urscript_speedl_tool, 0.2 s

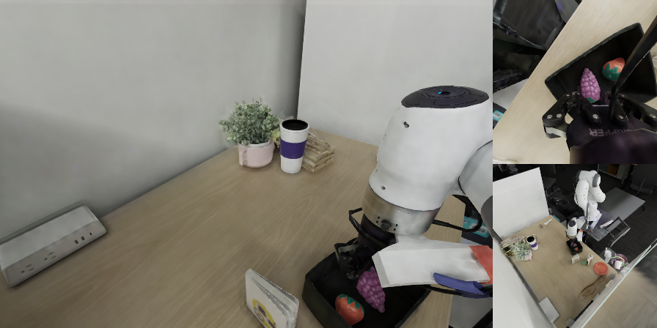R 210 424 255, 1 100 0, -100 1 -2, 45. Camera 458, -1 54 84, 100 3 0

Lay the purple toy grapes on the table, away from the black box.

speedl(in_tool([0.000, -0.001, -0.024, 0.00, 0.00, -0.01]), a=5)
rq_move(241)
